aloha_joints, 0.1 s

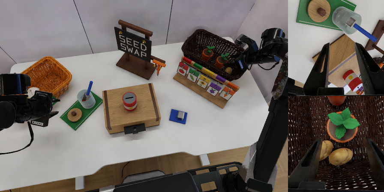R joints -27 143 -112 38 35 -54, 495 -481 93, 54 37 -76, 56 -83 0, 65. L joints -5 103 -67 27 -10 -76, 359 264 177, 45 -23 -86, 80 -32 50, 39. Camera 45 7 757, 46 -9 -89, -18 -98 0
[-0.081, 1.790, -1.169, 0.465, -0.181, -1.330, 0.40, -0.466, 2.497, -1.958, 0.662, 0.604, -0.950, 0.66]

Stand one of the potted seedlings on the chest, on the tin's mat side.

[-0.101, 1.706, -1.074, 0.408, -0.113, -1.203, 0.40, -0.466, 2.497, -1.958, 0.663, 0.604, -0.950, 0.67]
